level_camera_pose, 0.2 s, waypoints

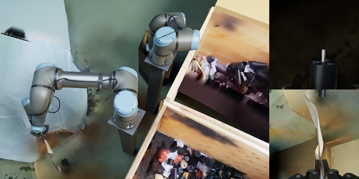R -653 1662 404, 21 76 -62, 89 11 43, 7. L 264 2002 1281, -8 97 -21, -11 20 97, 66. Camera 2197, 0 90 43, 100 0 0
R337915351521576438589511543007 L566999570492597479489520597066

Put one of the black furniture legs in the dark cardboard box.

R337915351521576438590511543000 L566997572492598480489519597066
